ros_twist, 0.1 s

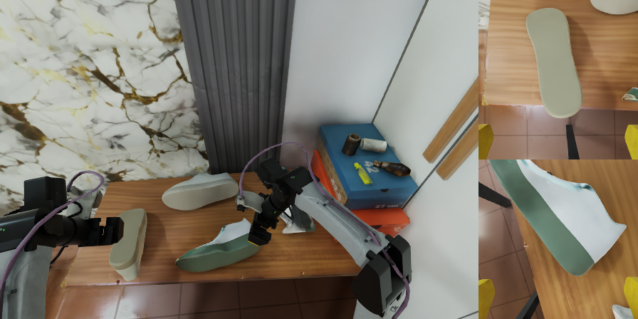R 313 -65 201, 4 43 -90, 95 -30 -10, 94. L 274 353 300, 46 1 -89, -1 -100 -2, 94. Camera -56 4 872, 69 -5 -72, -8 -100 -2

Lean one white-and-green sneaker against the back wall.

right_twist: {linear: {x: 0.005, y: 0.110, z: -0.047}, angular: {x: 0.05, y: 0.00, z: 0.46}}
right_gripper: {position: 0.094}
left_twist: {linear: {x: 0.000, y: 0.000, z: 0.000}, angular: {x: 0.00, y: 0.00, z: 0.00}}
left_gripper: {position: 0.094}
